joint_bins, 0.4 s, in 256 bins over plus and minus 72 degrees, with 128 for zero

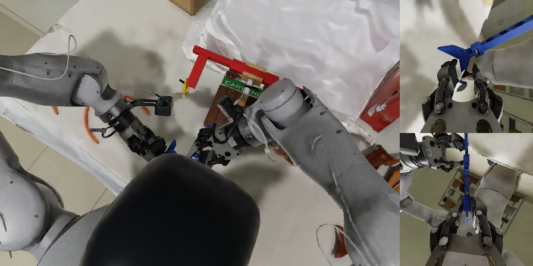R joints 33 -83 -42 -85 104 27 63, 264 79 228, -63 49 -61, -18 -85 -50, 16. L joints -12 -21 49 -107 -19 -44 -27, 234 167 100, -20 -85 -49, -54 -32 78, 30. Camera 122 -30 1221, 19 12 -97, 54 -84 0

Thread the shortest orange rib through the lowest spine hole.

128 128 128 128 128 128 128 0 114 137 129 135 126 121 104 40
